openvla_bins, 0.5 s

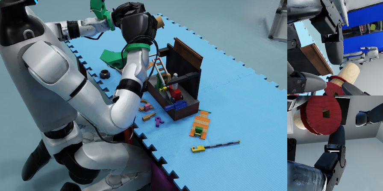R -3 -203 868, 41 -25 88, -41 -91 -7, 48, tips 3 57 128, 0 114 121, -42 46 51. L -29 -246 910, 37 48 -80, -79 61 1, 25, tips -5 -72 128, -6 -104 123, -46 -48 60. Camera 655, 0 -79 -62

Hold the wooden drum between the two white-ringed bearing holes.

119 124 129 129 130 111 0 128 128 128 128 128 128 128 128 128 128 128 128 128 128 128 86 128 128 128 128 128 128 128 128 128
